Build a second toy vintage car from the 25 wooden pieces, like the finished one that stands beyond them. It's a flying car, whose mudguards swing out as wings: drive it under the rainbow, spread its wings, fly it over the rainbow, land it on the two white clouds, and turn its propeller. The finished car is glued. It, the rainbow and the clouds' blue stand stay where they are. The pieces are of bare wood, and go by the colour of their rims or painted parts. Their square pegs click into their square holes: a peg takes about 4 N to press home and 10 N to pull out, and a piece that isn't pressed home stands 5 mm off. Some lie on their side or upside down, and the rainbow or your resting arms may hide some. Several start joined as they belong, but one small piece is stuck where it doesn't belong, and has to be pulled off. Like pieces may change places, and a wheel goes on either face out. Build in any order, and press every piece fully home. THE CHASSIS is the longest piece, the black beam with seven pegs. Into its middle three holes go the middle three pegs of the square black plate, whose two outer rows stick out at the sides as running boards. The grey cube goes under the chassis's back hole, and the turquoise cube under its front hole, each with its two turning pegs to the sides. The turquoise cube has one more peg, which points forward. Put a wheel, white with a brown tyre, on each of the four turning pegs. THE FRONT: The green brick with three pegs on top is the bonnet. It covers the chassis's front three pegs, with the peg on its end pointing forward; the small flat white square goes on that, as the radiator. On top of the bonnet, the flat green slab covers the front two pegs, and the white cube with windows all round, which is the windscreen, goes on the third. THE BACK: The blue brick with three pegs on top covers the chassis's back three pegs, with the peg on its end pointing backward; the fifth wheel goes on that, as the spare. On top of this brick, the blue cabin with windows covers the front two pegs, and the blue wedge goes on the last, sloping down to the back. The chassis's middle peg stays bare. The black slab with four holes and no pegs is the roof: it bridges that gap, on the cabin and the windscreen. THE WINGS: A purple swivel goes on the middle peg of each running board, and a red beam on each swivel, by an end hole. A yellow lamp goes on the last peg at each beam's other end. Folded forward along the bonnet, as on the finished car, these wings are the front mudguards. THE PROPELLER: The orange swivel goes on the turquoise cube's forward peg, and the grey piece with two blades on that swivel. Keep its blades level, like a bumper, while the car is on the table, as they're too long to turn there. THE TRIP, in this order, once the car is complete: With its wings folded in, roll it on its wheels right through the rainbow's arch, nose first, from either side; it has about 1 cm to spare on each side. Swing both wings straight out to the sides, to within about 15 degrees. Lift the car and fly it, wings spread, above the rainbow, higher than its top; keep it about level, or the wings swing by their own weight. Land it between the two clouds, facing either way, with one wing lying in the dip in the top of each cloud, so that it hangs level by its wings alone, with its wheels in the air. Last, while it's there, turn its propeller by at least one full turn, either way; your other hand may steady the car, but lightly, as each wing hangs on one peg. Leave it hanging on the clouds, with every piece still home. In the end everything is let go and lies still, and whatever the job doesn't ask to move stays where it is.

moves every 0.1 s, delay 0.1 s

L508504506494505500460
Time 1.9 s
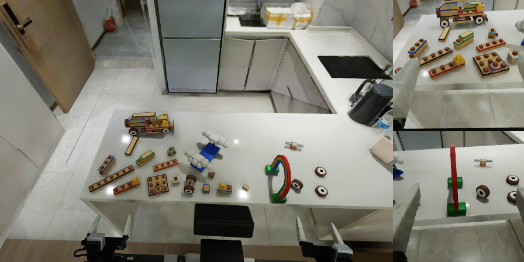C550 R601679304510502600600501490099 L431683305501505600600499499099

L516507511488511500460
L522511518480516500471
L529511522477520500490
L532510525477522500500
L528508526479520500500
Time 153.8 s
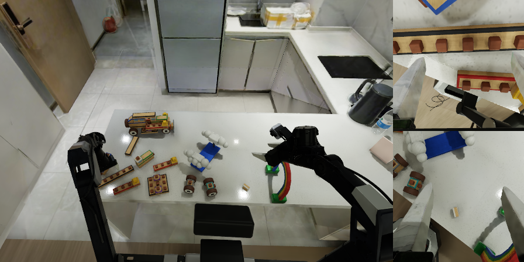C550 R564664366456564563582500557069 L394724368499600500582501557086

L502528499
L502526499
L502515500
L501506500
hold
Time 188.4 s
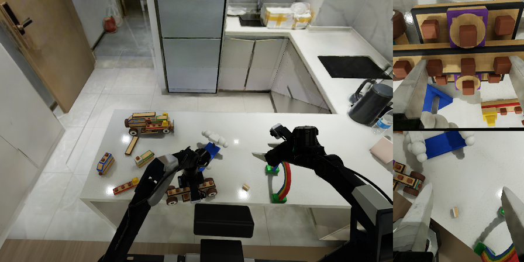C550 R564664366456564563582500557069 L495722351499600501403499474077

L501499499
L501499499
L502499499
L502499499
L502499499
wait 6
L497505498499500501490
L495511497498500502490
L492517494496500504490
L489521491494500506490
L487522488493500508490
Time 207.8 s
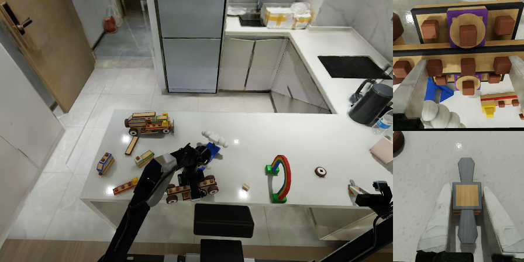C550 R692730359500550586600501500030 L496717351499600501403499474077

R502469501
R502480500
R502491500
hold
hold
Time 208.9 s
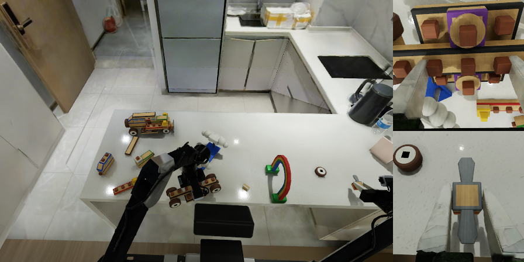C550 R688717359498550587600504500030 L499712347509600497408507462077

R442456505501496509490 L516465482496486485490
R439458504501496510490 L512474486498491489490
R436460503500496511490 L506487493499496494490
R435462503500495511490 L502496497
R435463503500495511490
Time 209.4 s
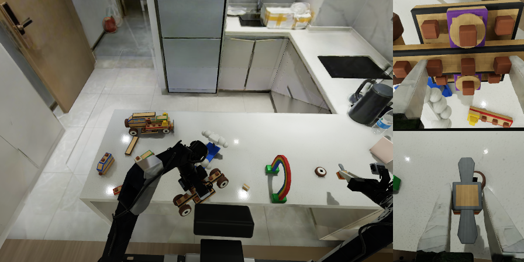C550 R660697362485547587598522505030 L504699341528596494419520445077

R434465502499495511490
R432467502498494512490 L502499500
R431469502498494513490 L502499500
R431472501497494513490
R430475500497493513490
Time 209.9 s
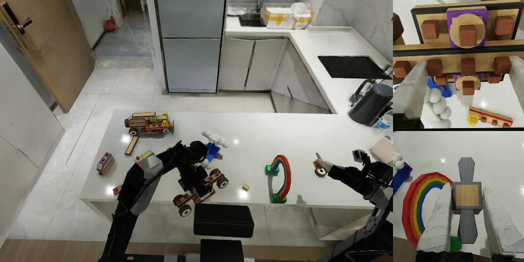C550 R628681365468544584589545510030 L504699341528596494419520445077

R428479500496493514490
R427483500496492514490
R425489500495491515490
R425494499494491516490
R426504498492490516490
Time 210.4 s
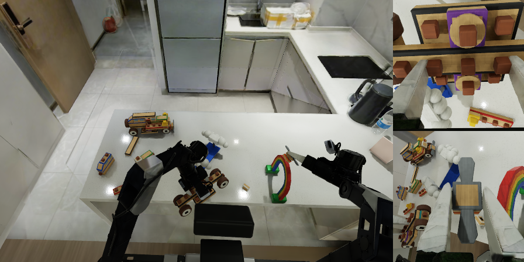C550 R593673367448539576571569513030 L504699341528596494419521445077

R426510497491489516490
R429521496488489516490
R431530495487489516490
R437538495486489515490
R442543494486489513490
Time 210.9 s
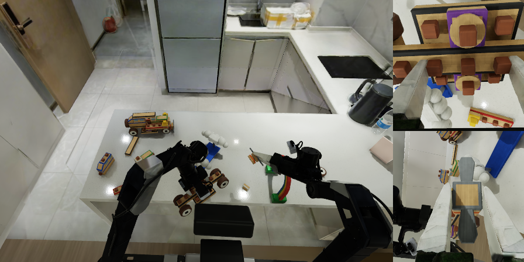C550 R559679368425531559543590508030 L504699341529596494419521445077

R456543493488491510490
R466541492491493507490
R475527489495496503490
R479515486498498501490
R488502490
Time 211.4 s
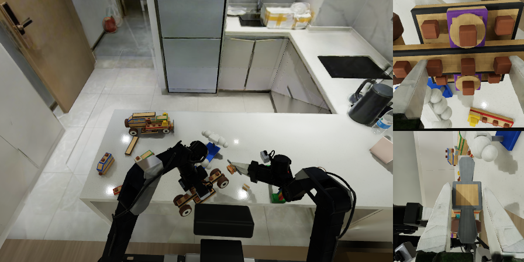C550 R541697366416528546530595497030 L504699341529596494419521445077

R495500495
hold
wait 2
R497504497498500500490
R495509495497500500490
R494508495
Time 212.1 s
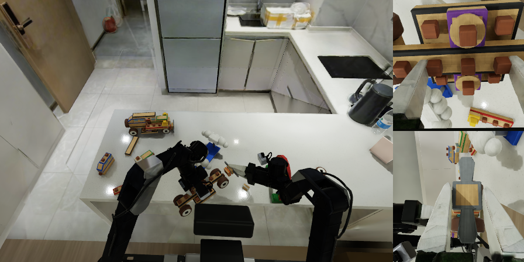C550 R538698363415528545529596496030 L504699341529596494419521445077

R496505496
R498501498
hold
hold
hold
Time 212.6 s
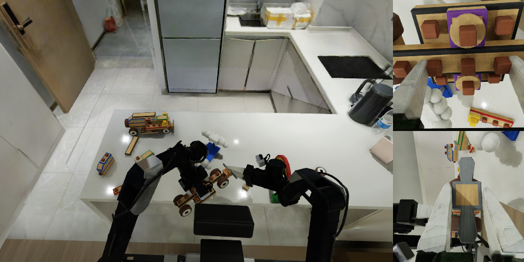C550 R536699362415528545529595495030 L504699341529596494419521445077

R499500500
R499499500499501499490
R498499500
R497499498
R497497499
R497497499
R497496499
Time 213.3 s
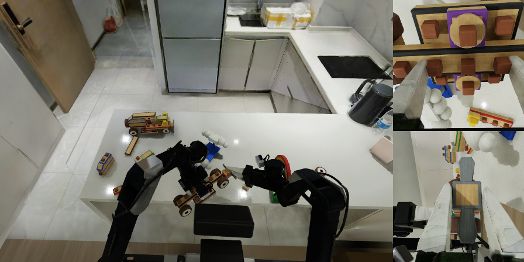C550 R536700362416530546530595493030 L504699341529596494419521445077

R496496498
R495496497
R495497497
R498499498
R502501500
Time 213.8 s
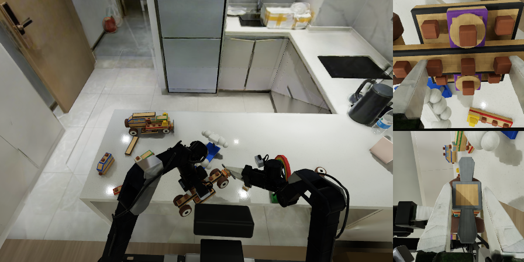C550 R535700362416530546530595493030 L504699341528596494419521445077

R503500501
R502500501
hold
hold
hold
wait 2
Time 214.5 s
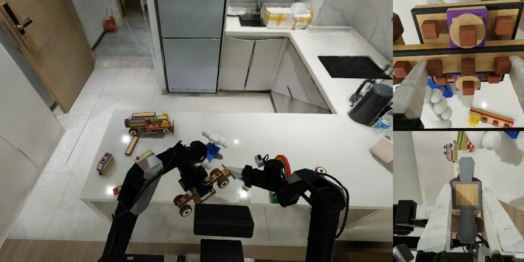C550 R535699362416529545530595494030 L504699341529596494419521445077

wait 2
R496502495499499500490 L503498503501500499490
R491504490497498500490 L506495507503500497490
R488507485496496500490 L512492512506500494490
R484509479495493500490 L517487516508500491490
R483510477494491500490 L521485519510500489490
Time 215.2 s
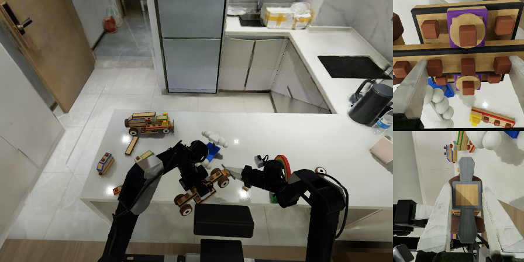C550 R534699361416529546530595494030 L505699341529595495419522446077

R481512474493490500490 L523482522511500488490
R482511474493490500490 L523482521511500488490
R482510475494490500490 L522482521511500489490
R487506483496493500490 L514487513507499493490
R492503490498497500490 L505493505503499497490
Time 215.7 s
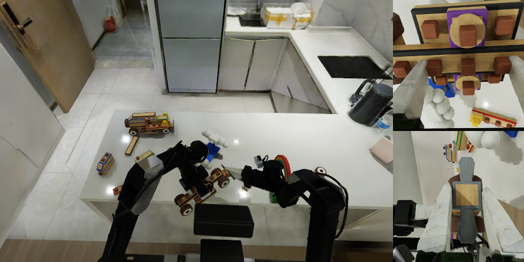C550 R534700361416530545530595493030 L505699341529595495419522446077

R496500495499498500490 L501496501500500499490
R499498500501500500490 L496499497498500501490
L497500498
hold
hold
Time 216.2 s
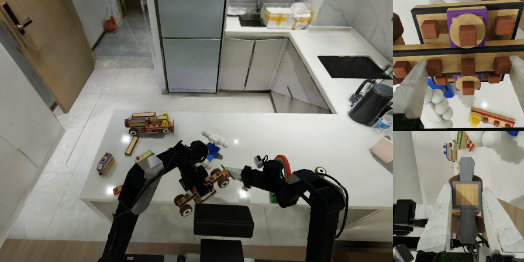C550 R534700361416530545530595493030 L505699341529596494419521445077

hold
hold
hold
hold
hold
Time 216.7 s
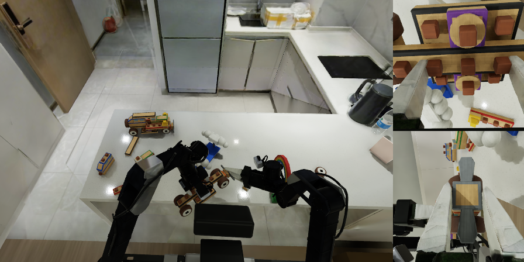C550 R534700361416530545530595493030 L505699341529596494419521445077

R500500500500500500520
R500500500500500500520
R500500500500500500516
hold
hold
hold
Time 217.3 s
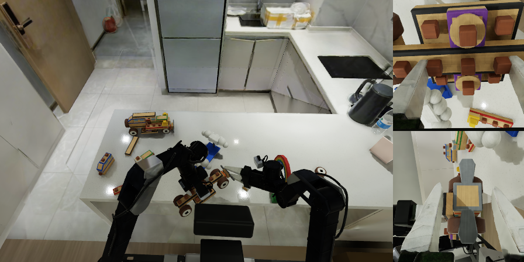C550 R534700361416530545530595493049 L504699340529596494419521445077

hold
R511496494
R522492488
R527491488
R525492489
R514497492 L490494505501505503490
R506499497 L480488510503510505490
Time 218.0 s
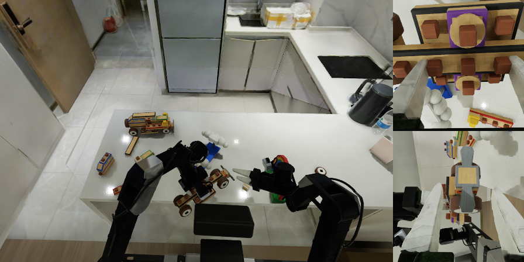C550 R543696356416530545530595494049 L504699340528596493418520447077

R501501499 L463493520504515509490
R500502498 L451500526505520511490
L447517527504520513490
L448530526504519513490
L456540519503516511490
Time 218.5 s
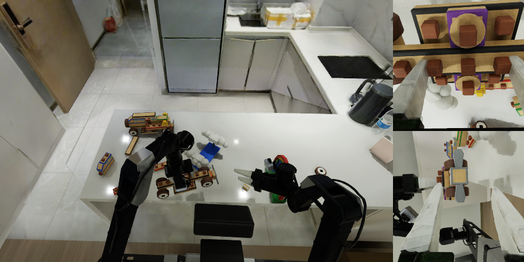C550 R543696356416530546530595493049 L484699351512599496402511481077

L462546515502514509490
L474546509500509507490
L483545504500504505490
L492537500499502503490
L496529497
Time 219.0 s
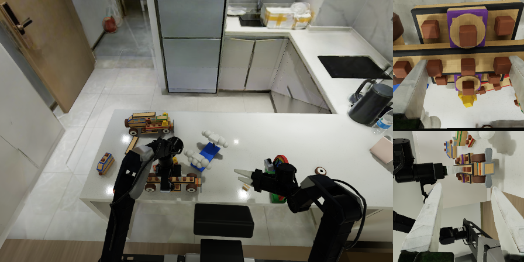C550 R543696355416530545530595493049 L471718358501600500400501500077

L498516498
L498507499
L498503499
L499503500
L499503500
L498503500
L498503500
L498503500
L499503500
L499503500
L499502500
L499502499
L499503500
L499503500
L499503499
L499503499
L499502500
L499502500
L499503499
L499503500
L499502500
L499502500
L499503499
L499503499
L499502500
L499502500500501500514
